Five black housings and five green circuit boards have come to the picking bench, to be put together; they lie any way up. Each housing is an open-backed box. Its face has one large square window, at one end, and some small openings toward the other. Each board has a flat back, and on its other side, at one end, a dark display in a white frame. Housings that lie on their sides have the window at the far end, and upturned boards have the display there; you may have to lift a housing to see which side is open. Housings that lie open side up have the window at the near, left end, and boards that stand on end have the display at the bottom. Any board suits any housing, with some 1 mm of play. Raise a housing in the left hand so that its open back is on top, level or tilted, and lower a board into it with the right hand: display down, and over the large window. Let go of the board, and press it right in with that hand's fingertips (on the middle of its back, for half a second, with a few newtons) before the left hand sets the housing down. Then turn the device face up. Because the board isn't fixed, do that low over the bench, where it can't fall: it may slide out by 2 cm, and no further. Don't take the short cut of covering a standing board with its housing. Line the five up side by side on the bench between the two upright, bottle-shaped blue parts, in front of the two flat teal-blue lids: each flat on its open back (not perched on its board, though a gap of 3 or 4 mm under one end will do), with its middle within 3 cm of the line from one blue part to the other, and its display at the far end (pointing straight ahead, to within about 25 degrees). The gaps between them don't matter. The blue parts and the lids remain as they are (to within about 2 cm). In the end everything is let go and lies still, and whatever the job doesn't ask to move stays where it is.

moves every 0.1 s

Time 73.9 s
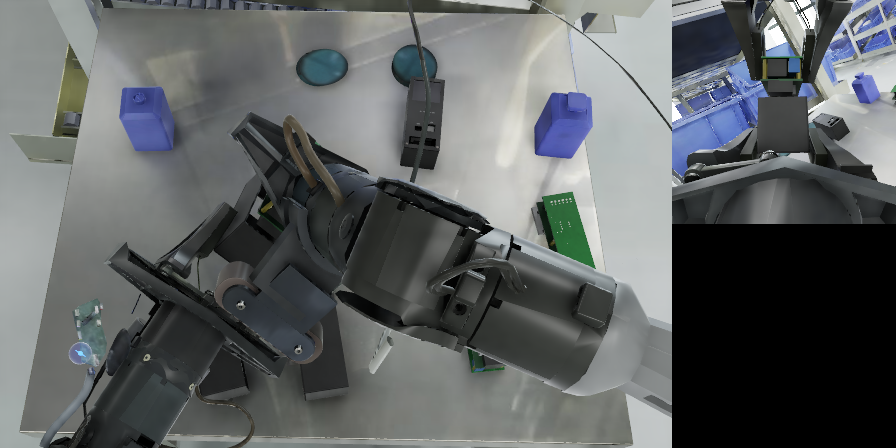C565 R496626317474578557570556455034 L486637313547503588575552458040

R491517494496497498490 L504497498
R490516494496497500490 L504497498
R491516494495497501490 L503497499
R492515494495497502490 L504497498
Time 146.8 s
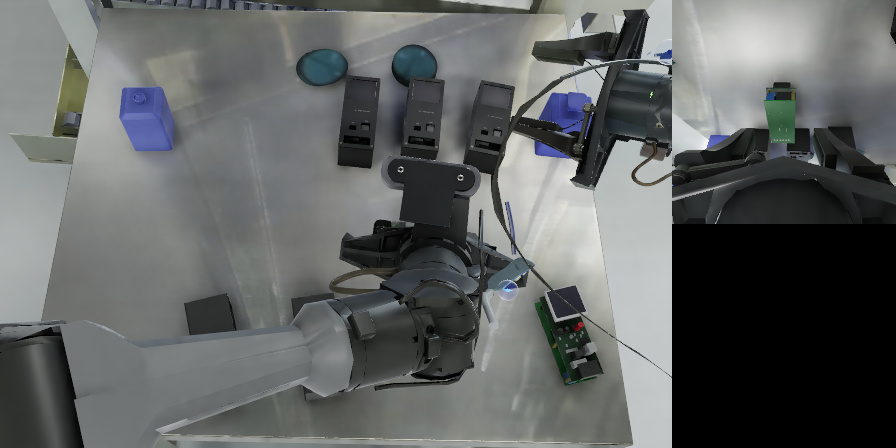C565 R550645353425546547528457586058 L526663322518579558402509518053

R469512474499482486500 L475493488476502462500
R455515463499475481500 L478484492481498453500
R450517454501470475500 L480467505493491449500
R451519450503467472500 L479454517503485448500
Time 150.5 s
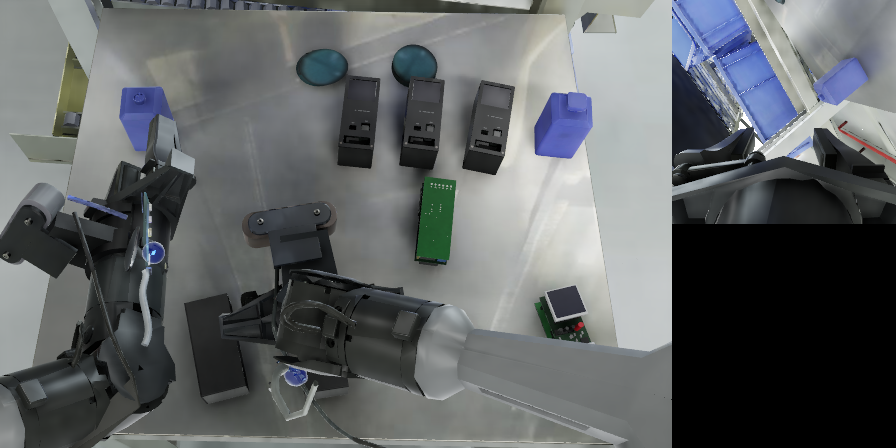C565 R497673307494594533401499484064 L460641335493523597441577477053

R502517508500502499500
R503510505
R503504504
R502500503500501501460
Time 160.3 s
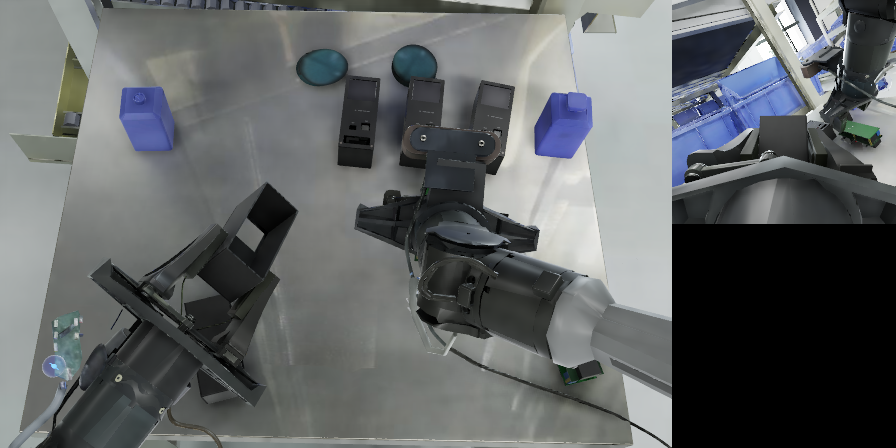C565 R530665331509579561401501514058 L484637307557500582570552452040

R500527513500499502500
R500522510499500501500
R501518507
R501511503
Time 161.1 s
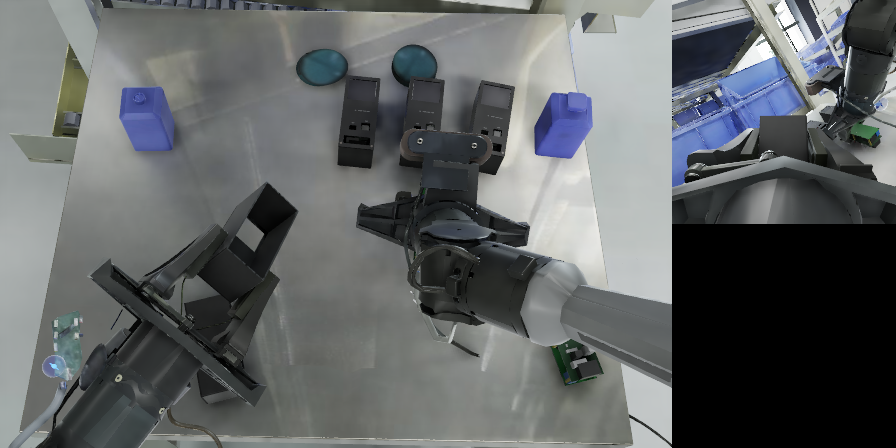C565 R531673335509579561401501513034 L484637307557500582570552452040

R500501498499501502467
R500501498499501501467
R500501498499501501467
R500501498
R500501498
R501494496499502501490
R501487494498503501490
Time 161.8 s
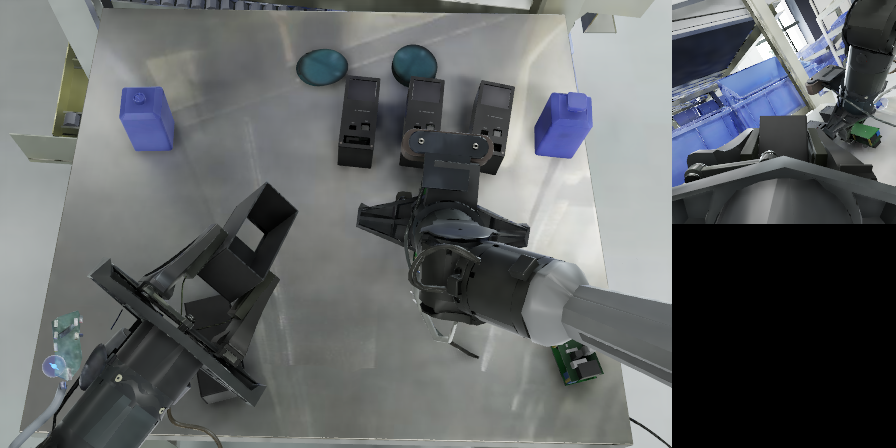C565 R531673335509580560401500514034 L484637307557500582570552452040

R497474490497503504490
R492461487496503507490
R479454483493505519490
R467454479490507530490
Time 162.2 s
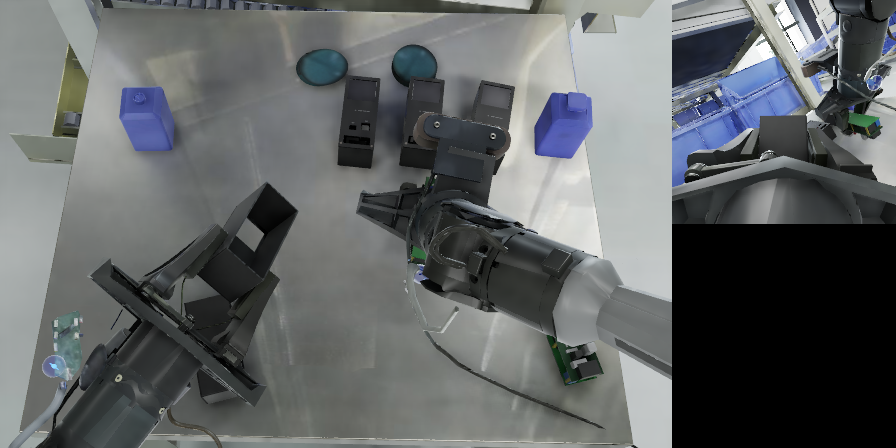C565 R528664330503585553403489523034 L484637307557500582570552452040

R456452477487509540490
R449448478486510547490
R447437482487510550490
R445427485489509552490
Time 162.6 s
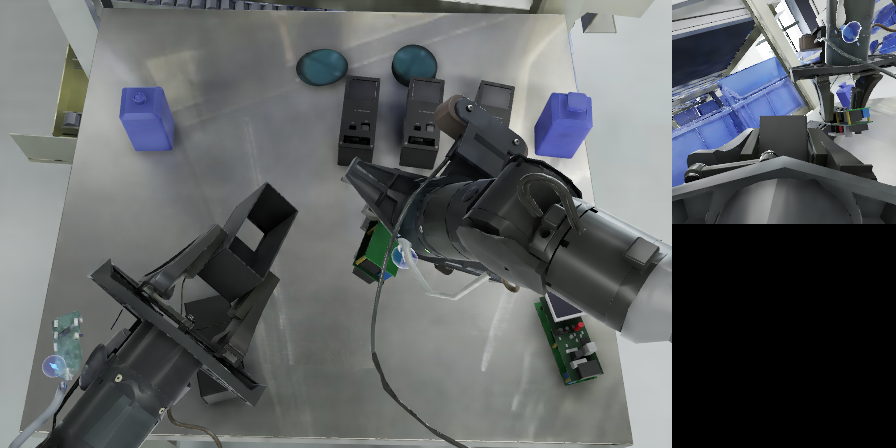C565 R515651321470588538422455544034 L484637307557500582570552452040

R450419489492507549490
R456415491495506546490
R465430494499505536490
R472445497502504528490
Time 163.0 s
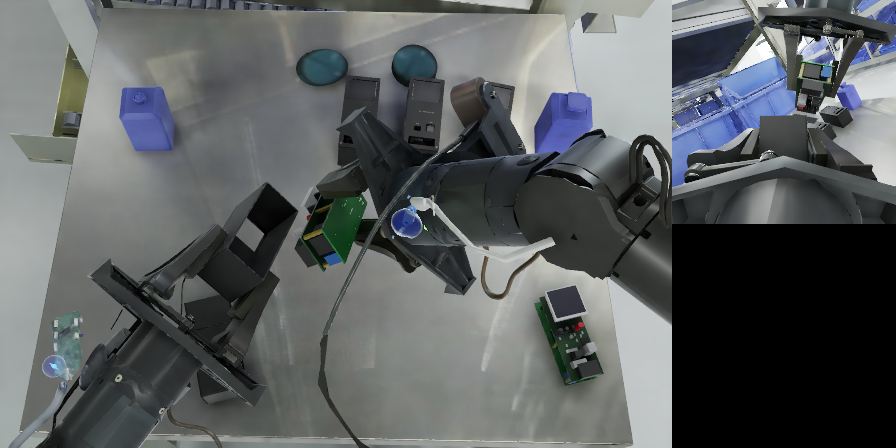C565 R504634316442574533448435555034 L484637307557500582570552452040

R478469498504502517490
R481485498504500510490
R484489500504500507490
R487486503504501507490
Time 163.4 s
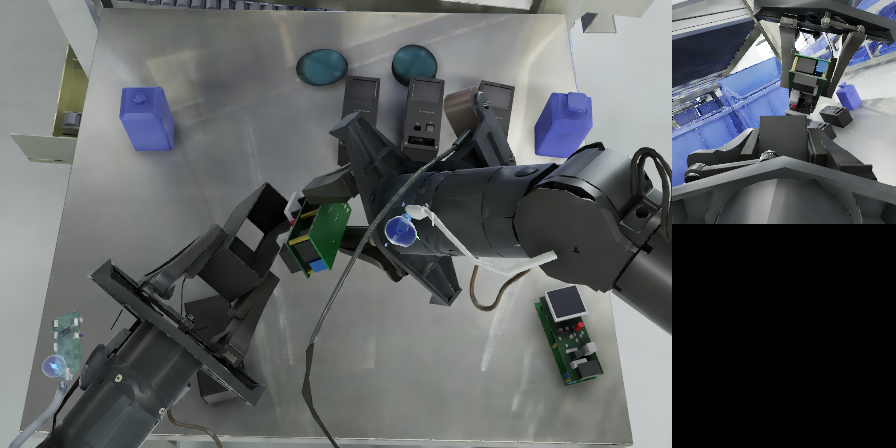C565 R502633314439572532451433556034 L484637307557500582570552452040

R489483506505501507490
R489483507505501507490
R489483507505501508490
R489483507505501508490
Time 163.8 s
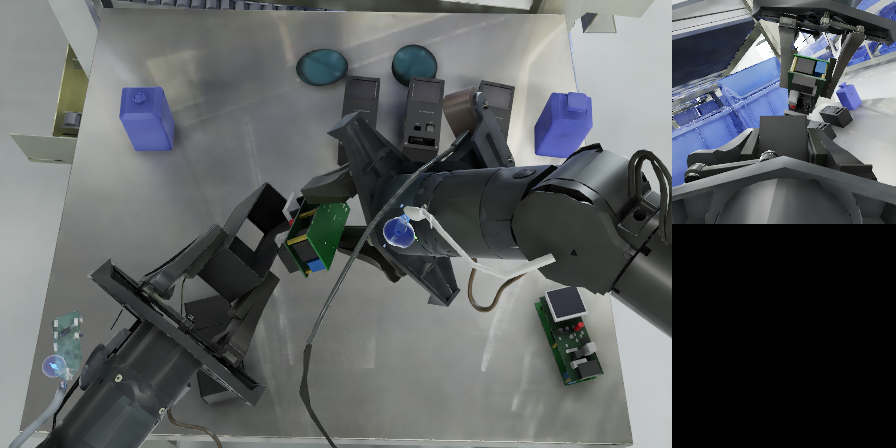C565 R501632315438571533452432555034 L484637307557500582570552452040

R491484506505501507490
R493488504504500505490
R496491503502500503490
R498494502
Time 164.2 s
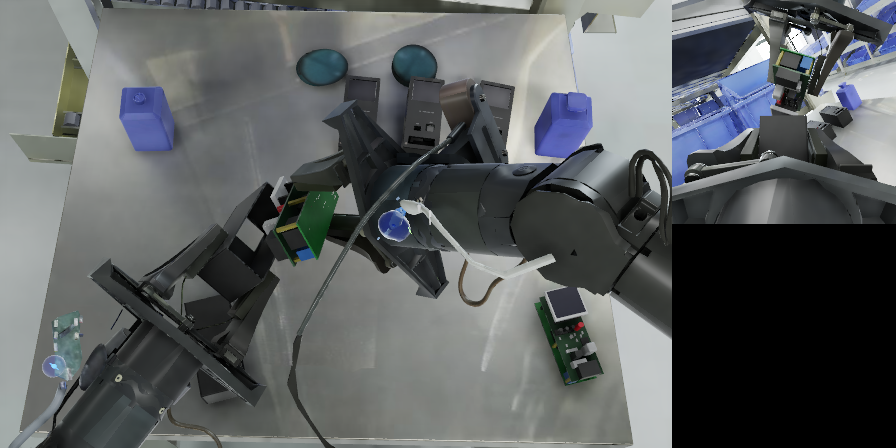C565 R499629316435567536455428553034 L484637307557500582570552452040

R499497501
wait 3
R498503501501500499490
R496505501
R496505501
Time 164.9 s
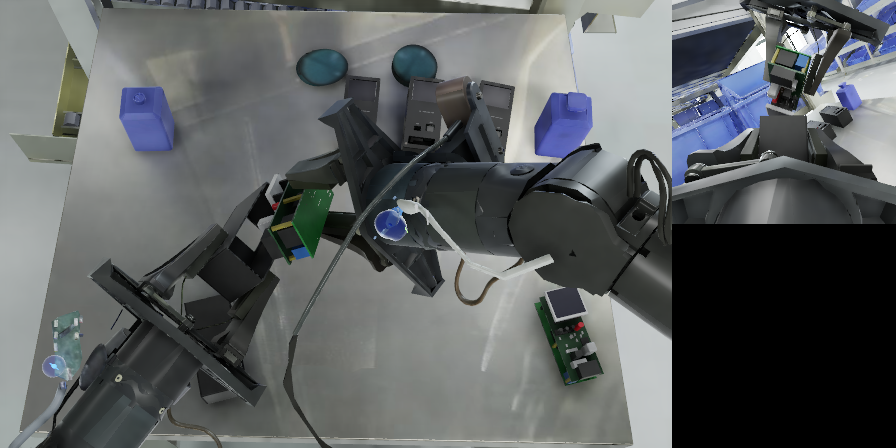C565 R498629316434566536456427552034 L484637307557500582570552452040

R496507501
R496509500
R496510499
R497511500
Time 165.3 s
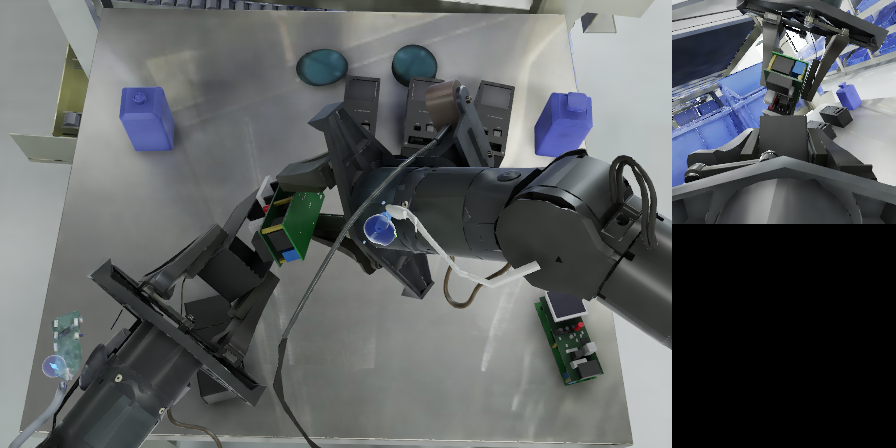C565 R496630316434566537456427552034 L484637307557500582570552452040

R498511500
R500511503
R502510506
R503509505
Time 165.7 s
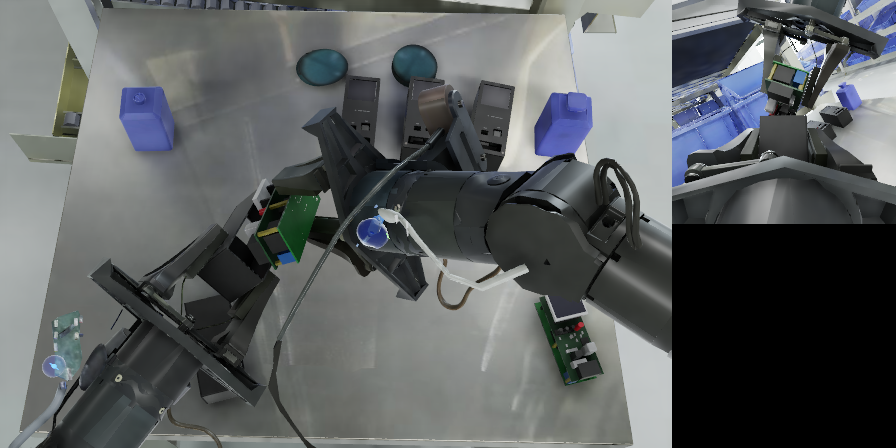C565 R495631316434566536455427552034 L484637307557500582570552452040

R504509506501501497490
R505509508503503496490
R505508507504506494490
R503507505505508493490
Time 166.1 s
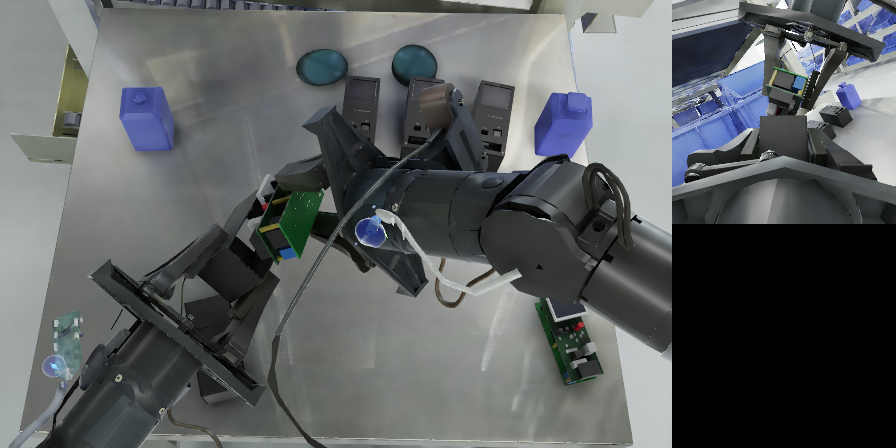C565 R496632317437567540455427551034 L484637307557501582570552451040

R501506501505509493490
R500505499504509494490
R501503500503507495490
R503504499502504496490
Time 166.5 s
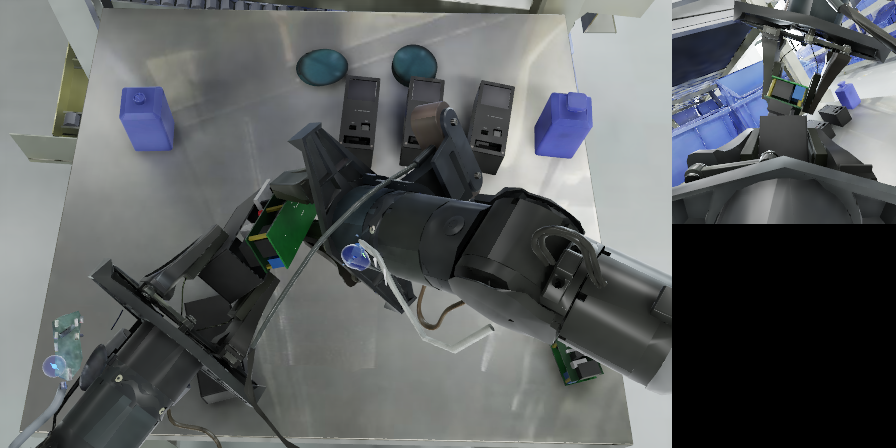C565 R495633316444568547455427552034 L484637307557501582570552451040

R504504497501502497490
R505505496501502497490
R507507495500501495490
R508509494499499493490
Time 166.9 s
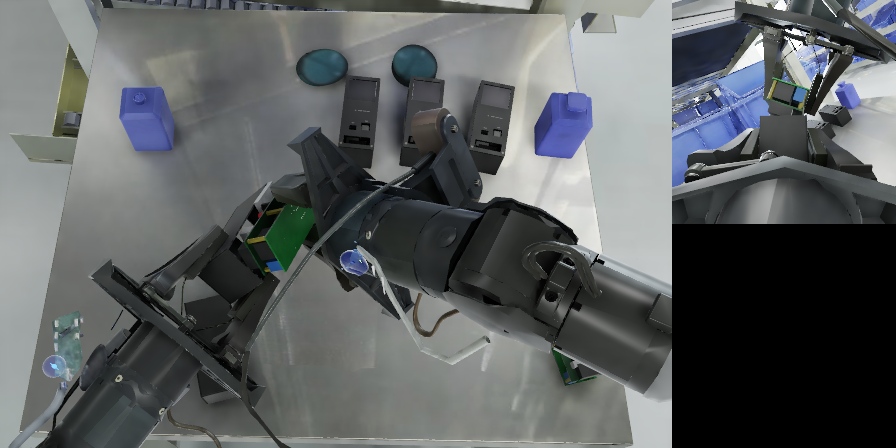C565 R495634315445569548456428553034 L484637307557501582570552451040

R508508494499498493490
R507507496498496490490
R506508496497495487490
R504508497496493484490
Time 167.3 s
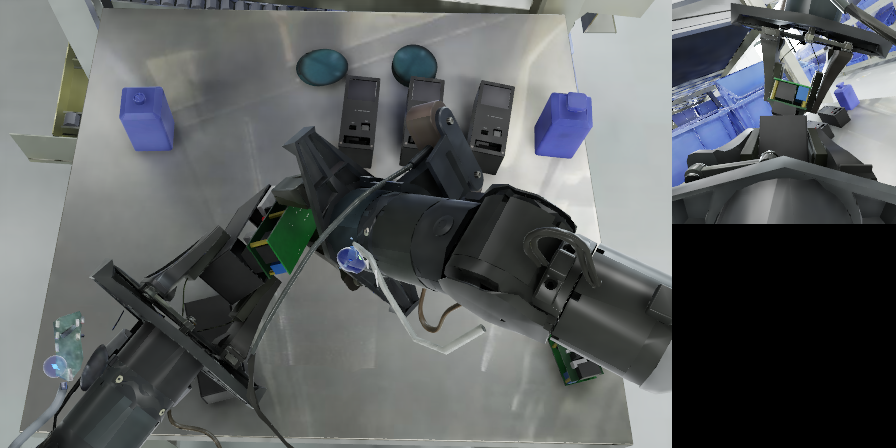C565 R496633315449573545449432553034 L485637307557501582570552451040

R503508498495492483490
R502509499495491483490
R501509499494491484490
R501508500494492485490
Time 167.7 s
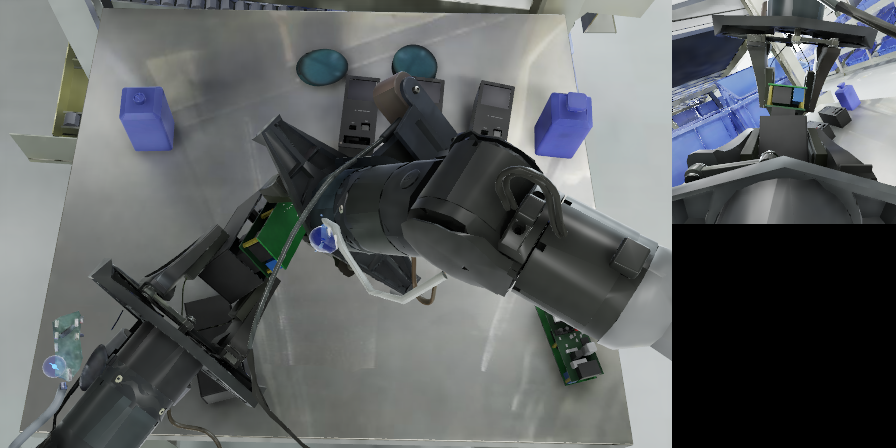C565 R494633316455582536436442550034 L484637307557500582570552451040

R500508501495493487490
R502507500496495489490
R501507500497496492490
R501507500497497494490
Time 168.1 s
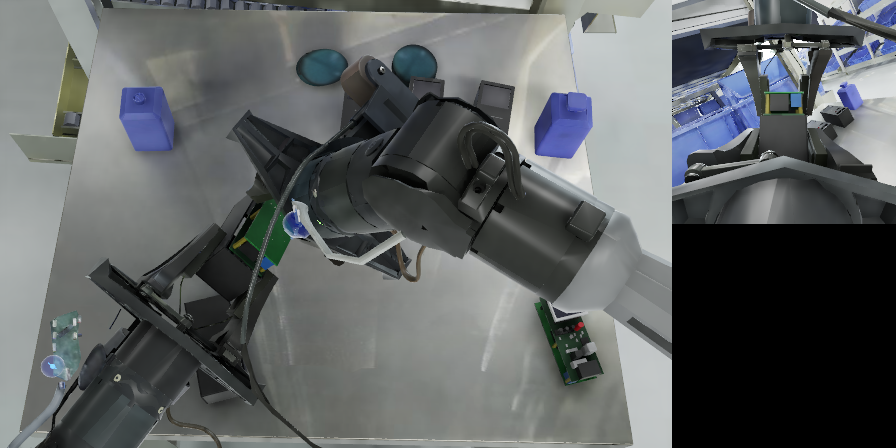C565 R492634316459586531428449548034 L484636308556500583571552452040

R502507500497498495490 L502500499
R502506499498499496490 L502500499
R502506498
R503505498499501498490 L501501499
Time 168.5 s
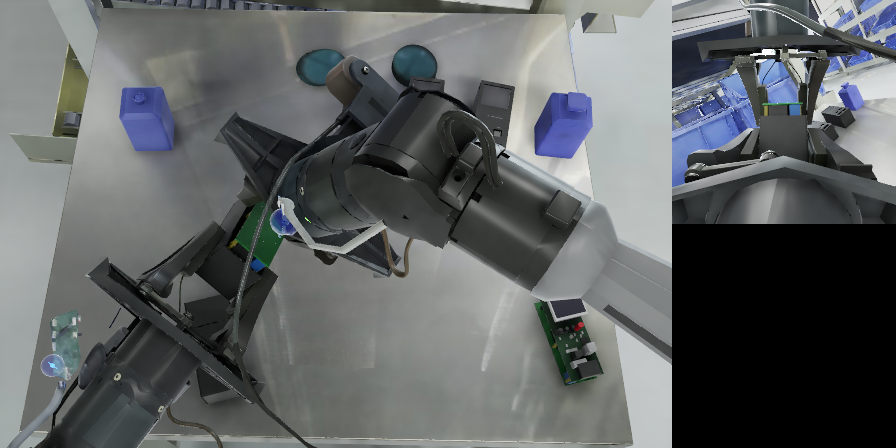C565 R490636316460587528427451548034 L484636308556500583571552452040

R502504498499501500490 L501502499
R501505498498501502490 L501501499
R502505499498500502490 L501501499
R503505498498500502490 L502501498
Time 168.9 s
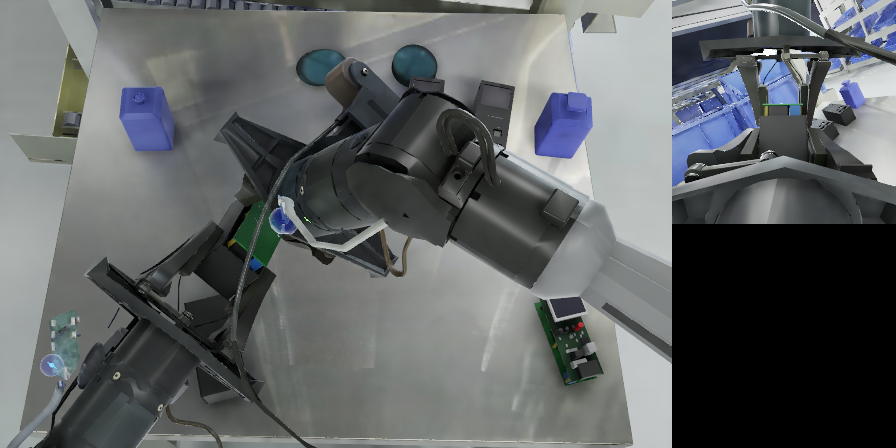C565 R489637317458586527428450548034 L483637308555501584571552453040

R504503497 L503499498
R504502497 L503498498
R505501497 L503498498
R505501497 L503498498
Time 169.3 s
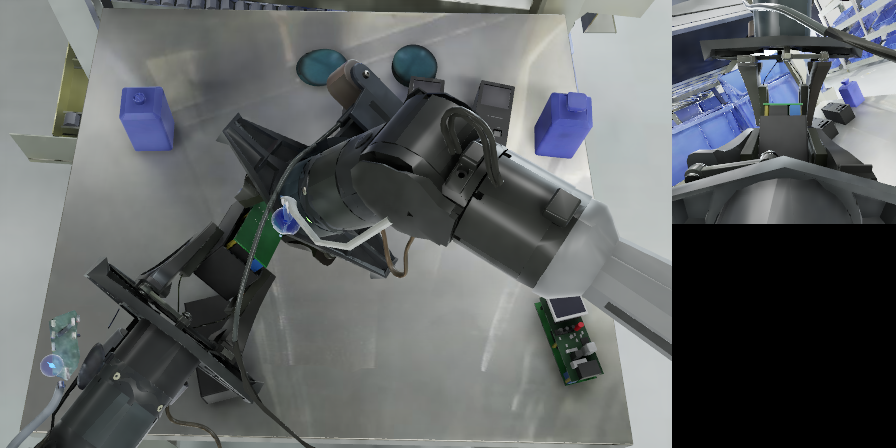C565 R489637317457586527429449548034 L483637308555501583571552452040

R504501497 L503498498
R503501498 L502498499
R502501499
R502501500
R502501500
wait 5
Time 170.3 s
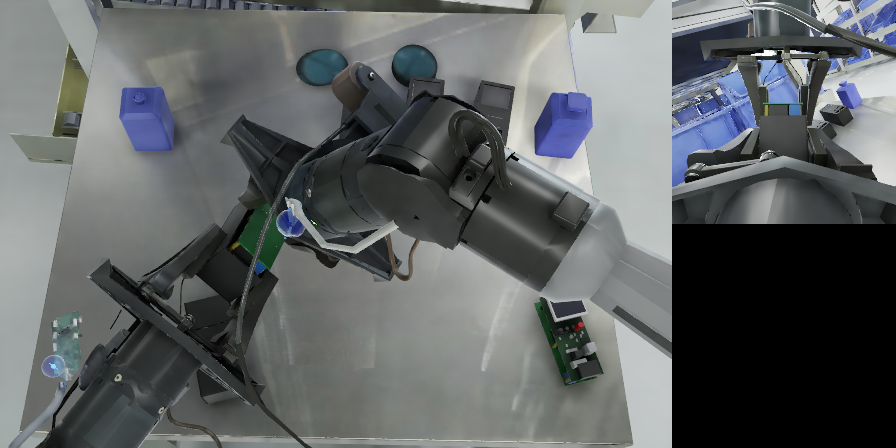C565 R490637316457586527429449549034 L484637308556501583570552452040

hold
R500501500499500500515
R500501500499499500515
R500501499500499500513
R498500500
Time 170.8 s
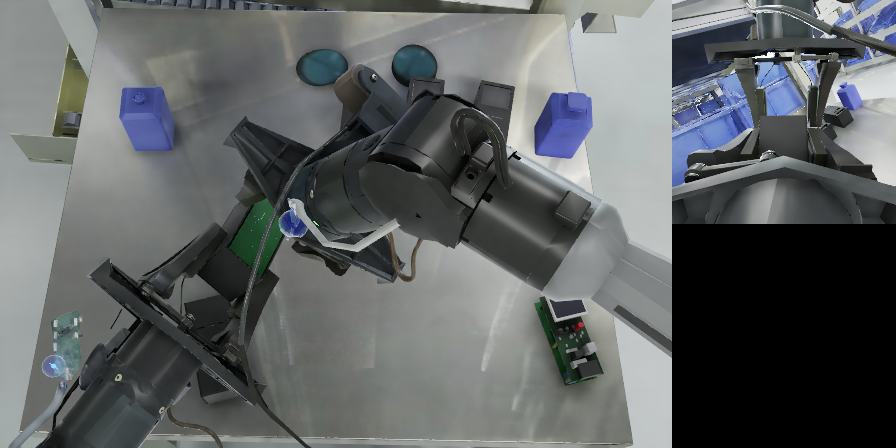C565 R491637316457587525429450550047 L485636307557500582571552452040

R498500501
R499499502 L496505502
R499499501 L495506502
R504496501 L496506502
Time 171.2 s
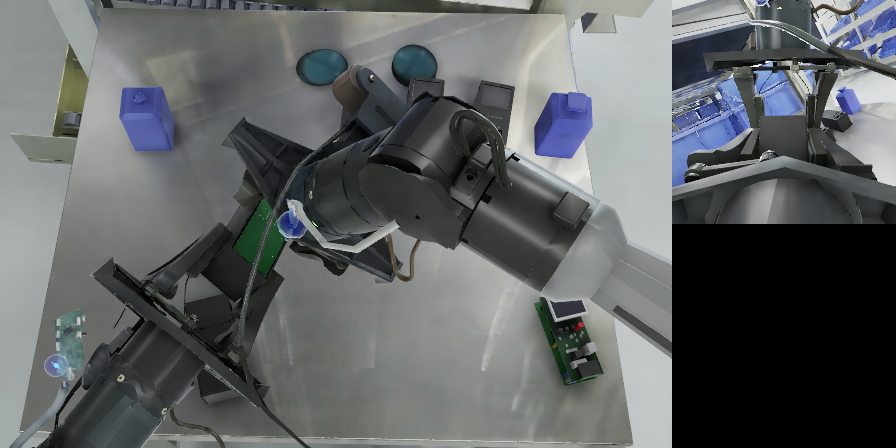C565 R490637316456586526429449549047 L485635307557499582570552451040

R508493501499500499500 L496505502
R512487503 L496504502
R517481505500501500500 L497503501
R514484505501501501460 L498503501
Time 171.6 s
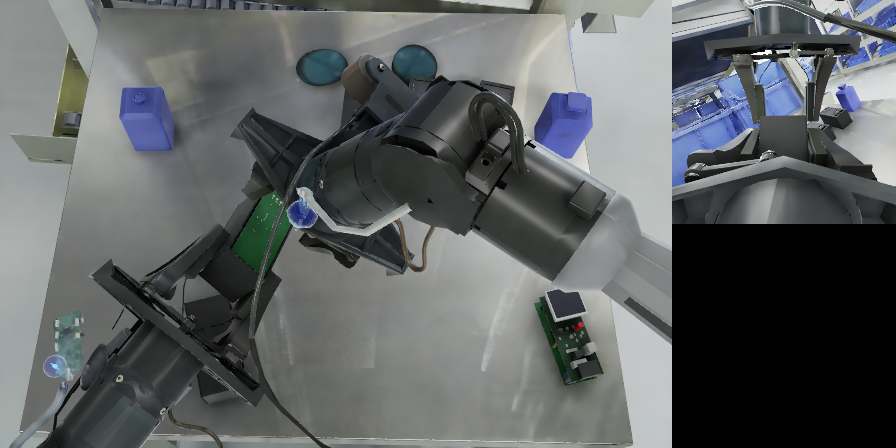C565 R493635317457587525428450549040 L485636307557500582570552451040

R509488502501501501460
R505493501500500500467
R504495500500500500487
R504496501
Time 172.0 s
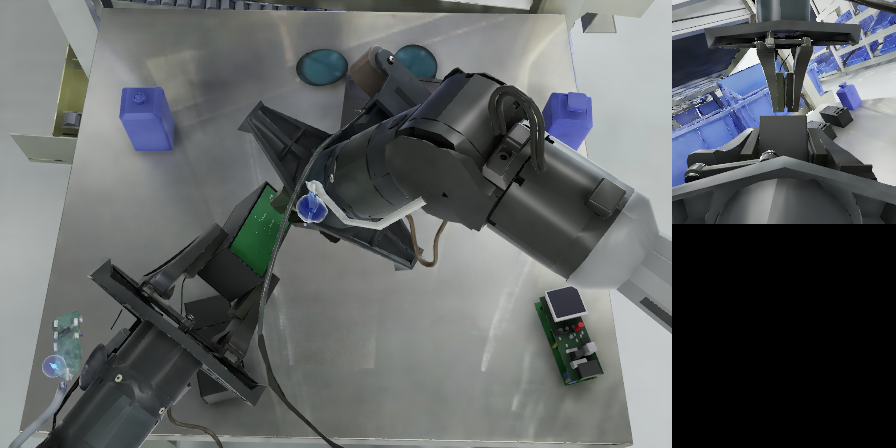C565 R494634317456586525428450548000 L484636308556500583570552452040

R503496501
R503496501
R497495503502503505500
R492493506505506510500
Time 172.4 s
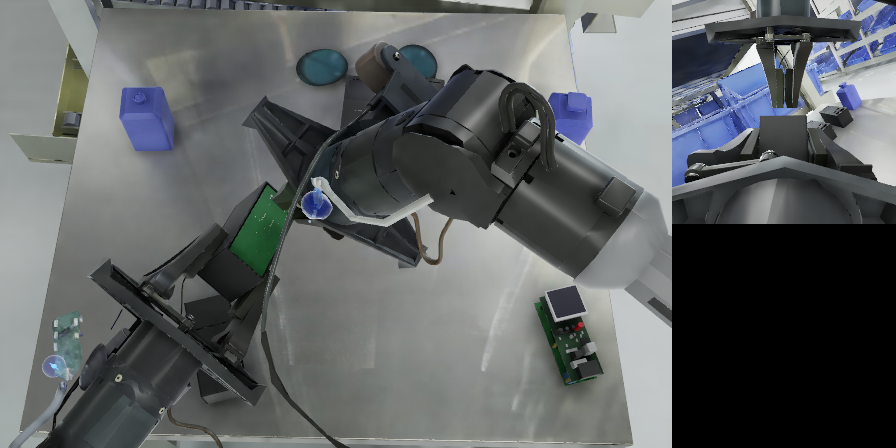C565 R494632317455585527430448548000 L484636308556500583570552452040

R487495505506509515500
R484498502506510517500
R485503499505507513500
R487505497503504509500
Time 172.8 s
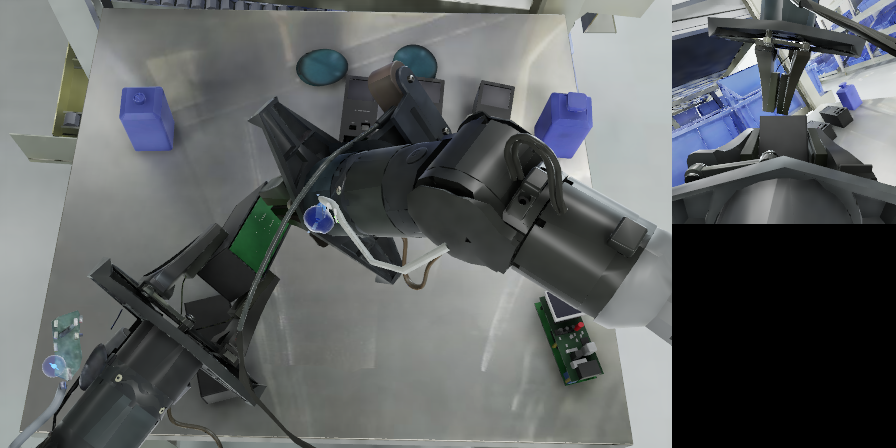C565 R491633318447577535443436552000 L484636308556500583570552452040

R491505498502502505500
R493504499502501502500
R493505499
R492505498
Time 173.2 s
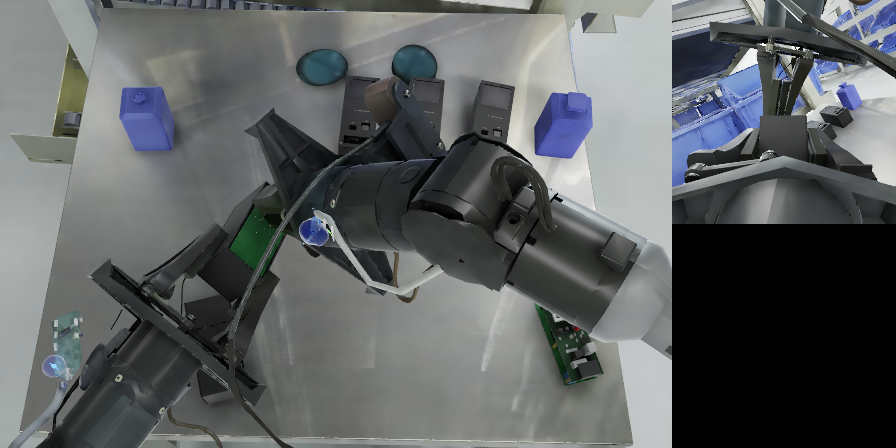C565 R490634317446576536445435553000 L484636308556500583570552452040

R491507498501500501500
R491508498
R493508499
R494507500
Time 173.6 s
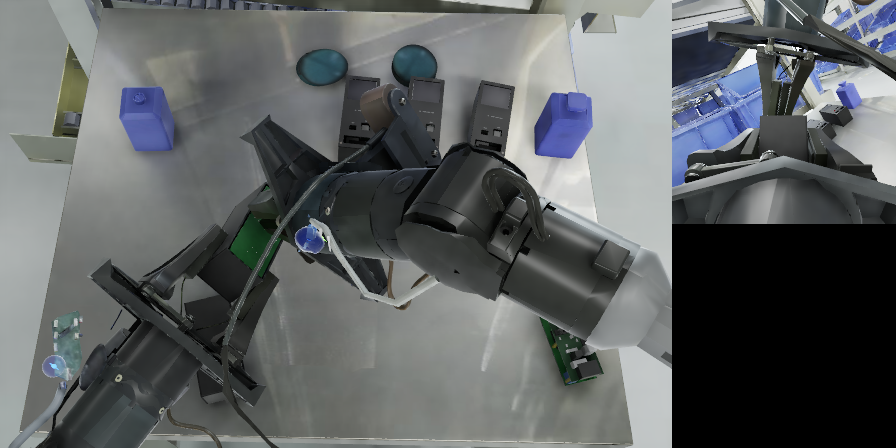C565 R489635316445575537446435553000 L484637308556501583570553452040

R494506500
R494506500 L500498500
R494506500 L500498500
R494506500 L500498500
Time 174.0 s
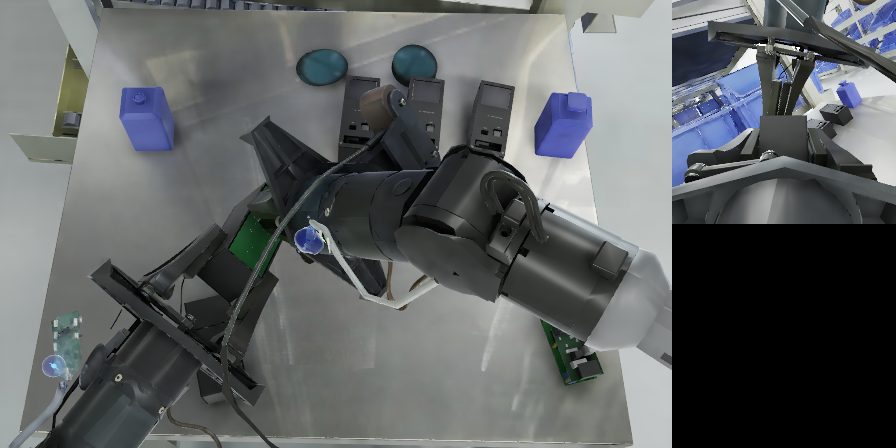C565 R488635316445575537446434552000 L484637308556501583570553452040

R495506500 L500498500
R496505500 L501498500
R497505500 L501497500
R498504500 L502497499
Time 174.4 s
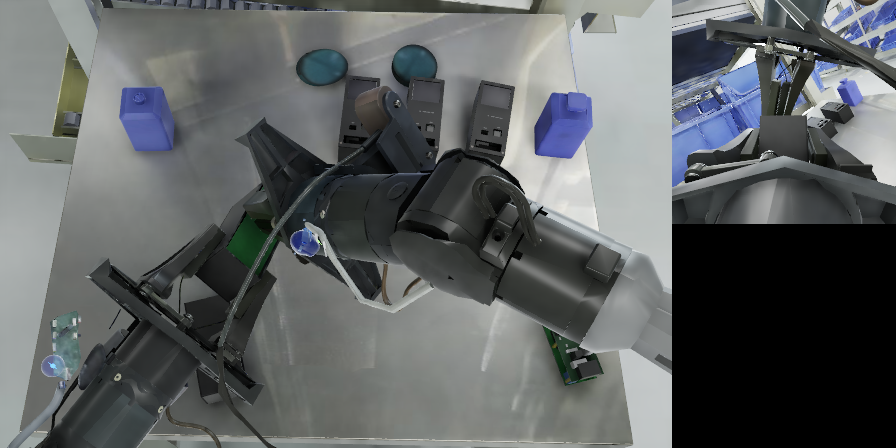C565 R488635316445574538446433552000 L483638308556502583570553452040

R499503499 L502496499
R499503499 L502496499
R500503499 L502496499
R500502499 L502496499
R500502499 L502496499
R500502499 L502497499
R500502499 L502497499
R504499498498500498500 L502497499
R509495497498500498500 L502497499
R518487499500498496514 L504502502499500502490
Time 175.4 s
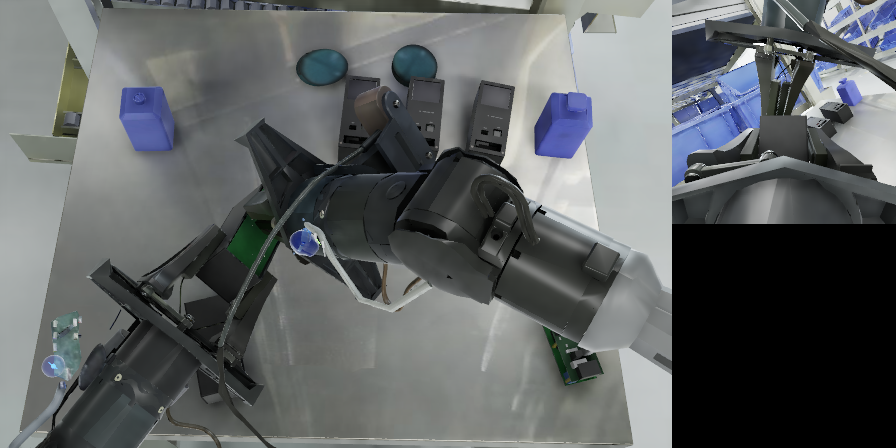C565 R488635316445575538446434552000 L484638308556502583570552452040

R526479503503496495509 L506507505496499505490
R534476514513489490525 L508513514492498511490
R538476525521484486519 L507522523489496517490
R542477537530478481531 L506531529485496521490
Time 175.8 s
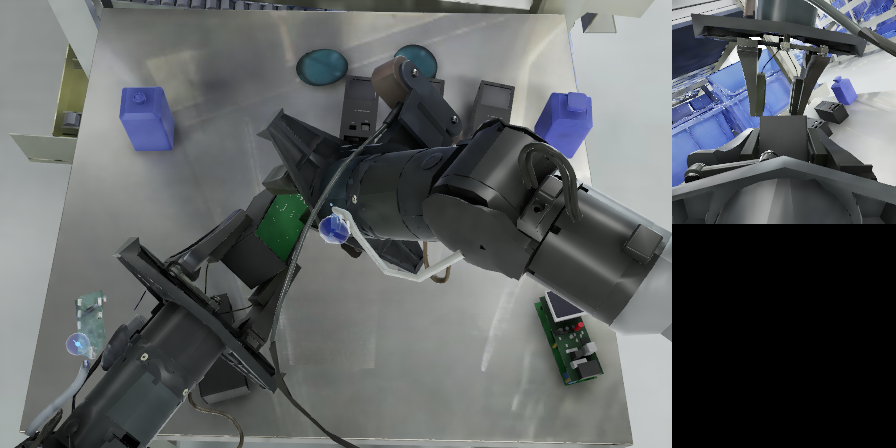C565 R496633320450577538431437536033 L489637311556510582566555449040

R545479543534475476522 L505536532482497523490
R547479544535473473524 L505535533480500522490
R549479544535473471514 L504534533478502520490
R551479541533473469506 L504530532479506518490
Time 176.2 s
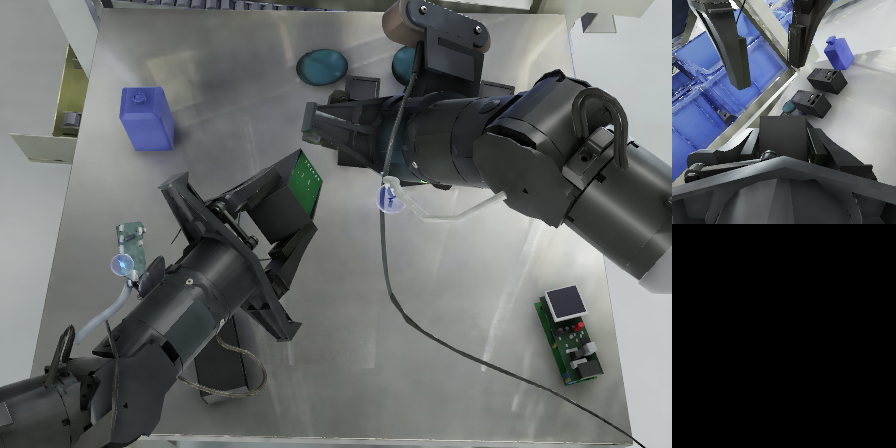C565 R509632333458577548410456493062 L493642324551534579552561440040

R552479539532474468500 L505526530480510516490
R548478533527478472500 L506521529484515514490
R543478527523482476500 L507517527487518512490
R530479517516489485500 L505517526491520511490
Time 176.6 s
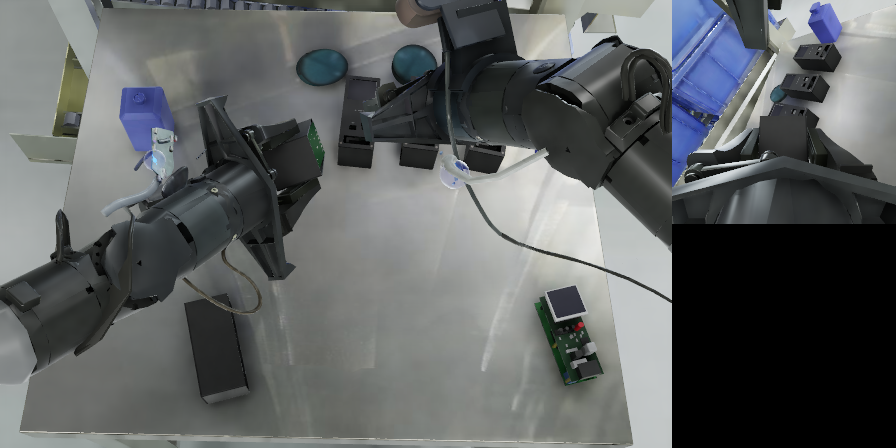C565 R521632342467577555409489461062 L495646337552551568531563429040

R518479509510495493500 L504517525495522512490
R511480505507499499500 L503518525499522512490
R509480504505501501500 L502517525502522511490
R509481504505502502500 L500517521502518510490
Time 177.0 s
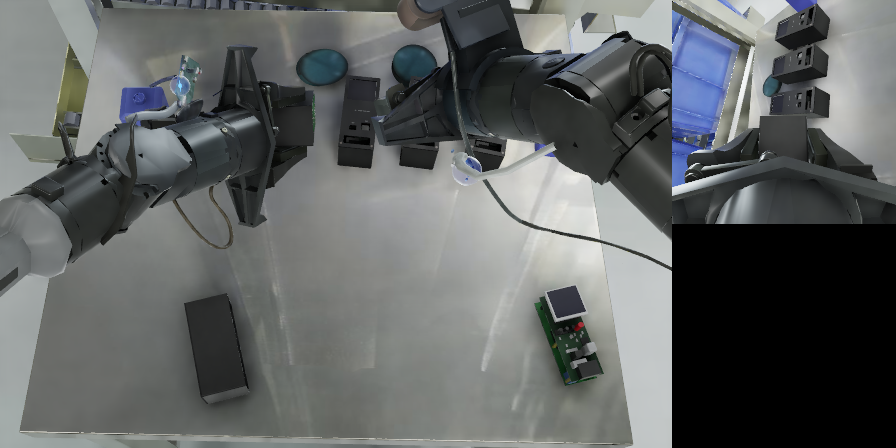C565 R523631343468576556410495457062 L494654351553561559499571429040

R509480503505502502500 L500515517502515508490
R508484502504501501500 L502507504499509501490
R505489502503501501500 L504500494497506496490
R502496501 L506494488495503492490
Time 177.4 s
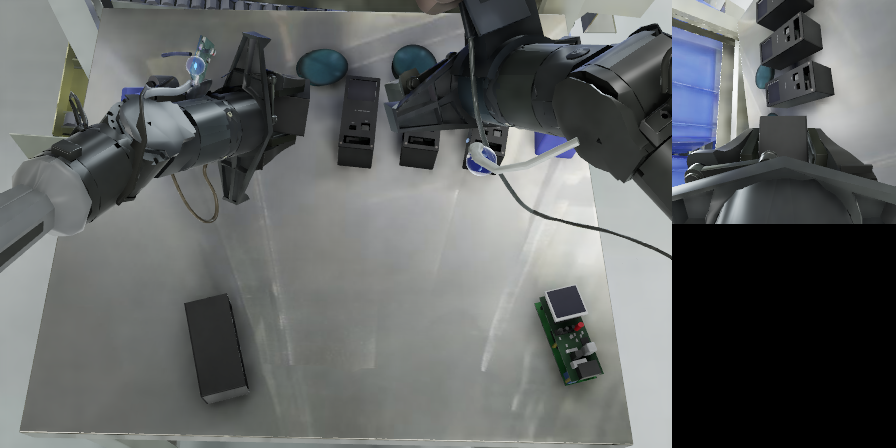C565 R524627344468574560410495457062 L492659357551564558483573434040

L507492487494502490490
L507491487493501489490
L507492486493501489490
L507492487494500490490
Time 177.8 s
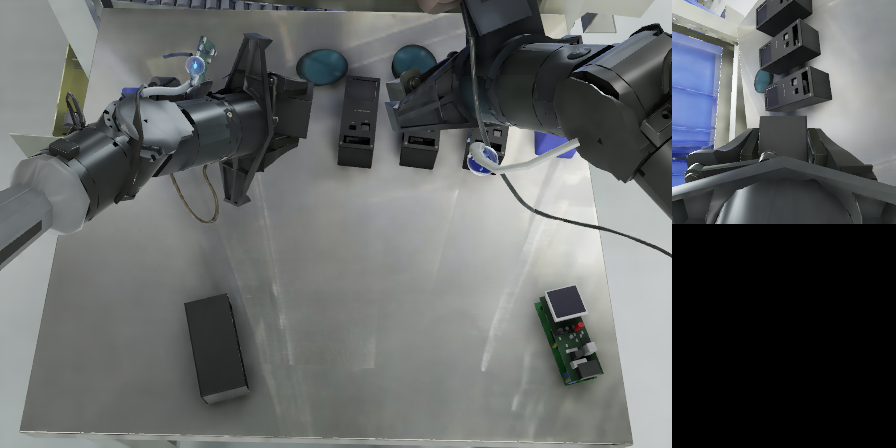C565 R525627344468574560410495457062 L493658356553563556484572433040

L506493489495500492490
L505495492496500494490
L503497495497500496490
L502499497498499498490
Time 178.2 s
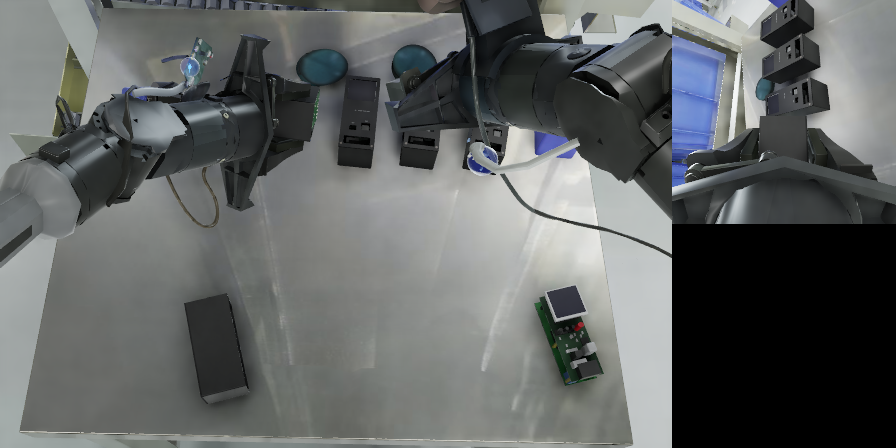C565 R525627344468574560410495458062 L494656353557562554488571431040

hold
hold
hold
hold
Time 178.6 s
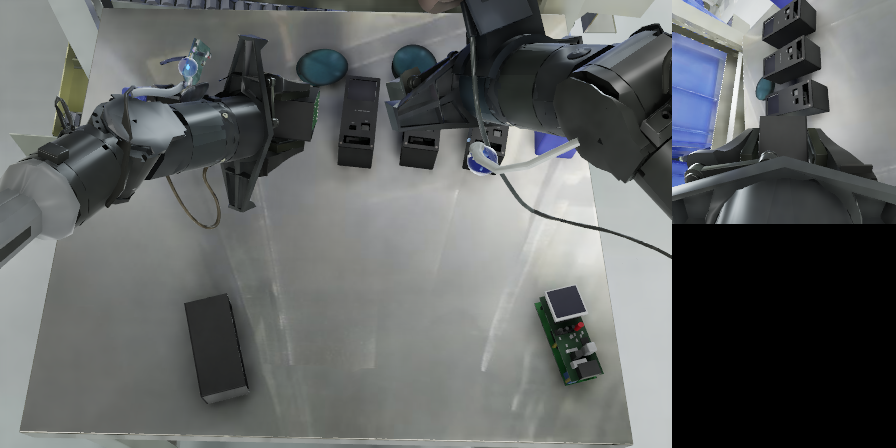C565 R525627344468574560409495458062 L494656353557562554490570430040

L499505502501502502490
L499510504501502504490
L498513509504505508490
L497516514505506510490
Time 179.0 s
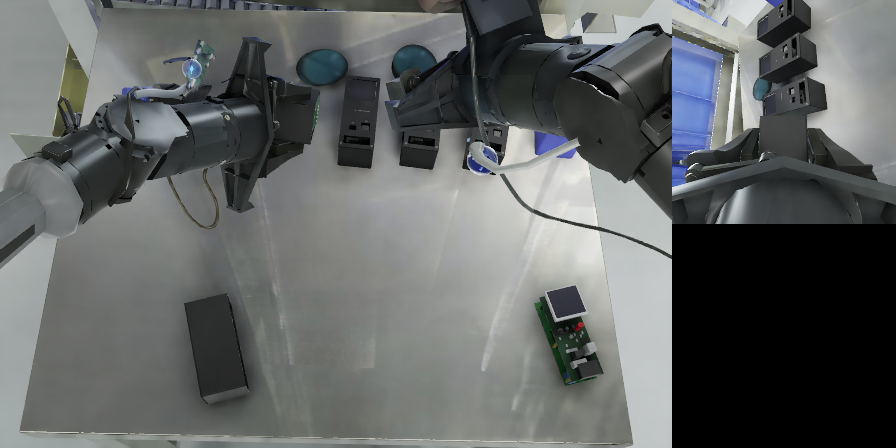C565 R525627344468574560409495458062 L494658354556564553485571431040

L497515520509508513490
L496513523512508514490
L495512525513507516490
L495512526514506516490
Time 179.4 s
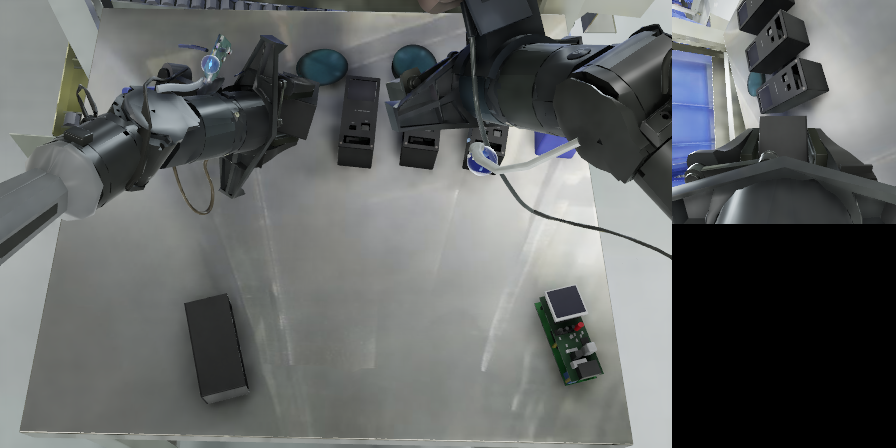C565 R525627344468574560409495458062 L493663359552565555469574441040

L493514522514503517490
L491517518514501519490
L492516511514500520490
L493515505513500521490
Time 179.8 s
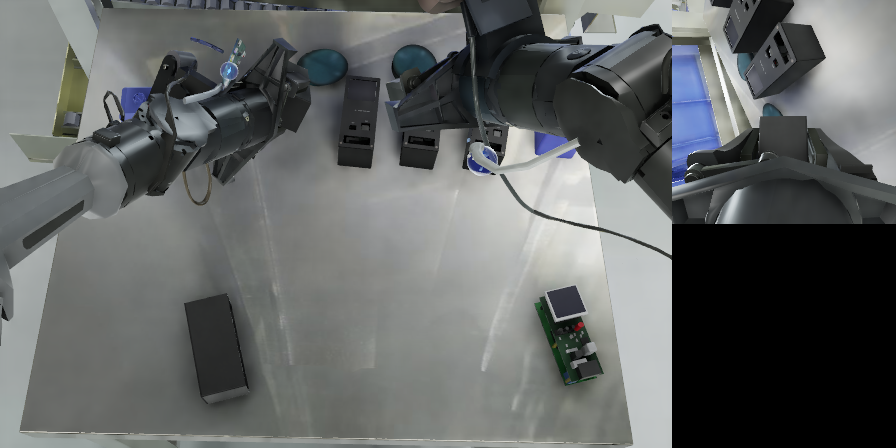C565 R525627344468574560409495458062 L491667364543565562456575451040

L495513500513503523490
L495512498514505525490
L494511498514507527490
L493511499514508527490
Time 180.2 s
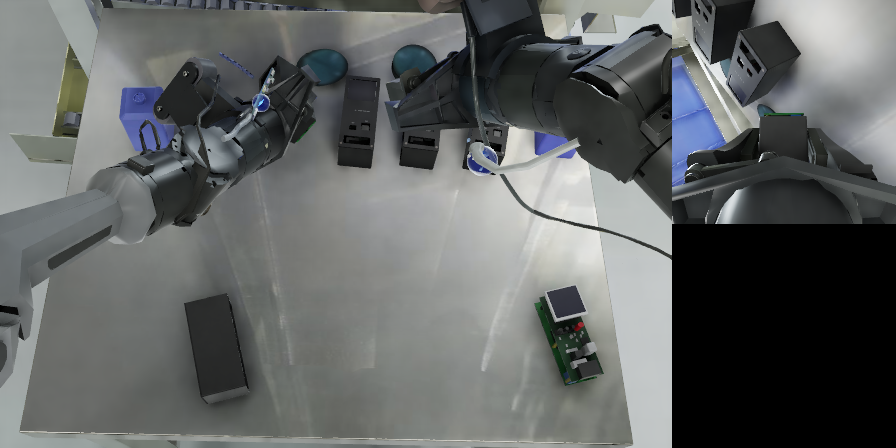C565 R525627344468574560409495458062 L491669363532564570436569466040

L493510499513509528490
L494509499513509528490
L494509499513510529490
L494509499513510529490
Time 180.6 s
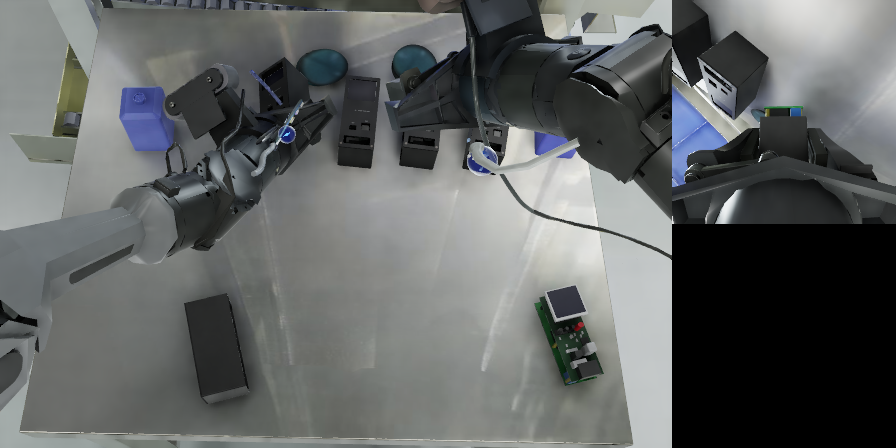C565 R525627344468574560409495458062 L491671361523562575418554481040

L494509500513510529490
L494509500514510530490
L495508500514511530490
L495508500514511530490
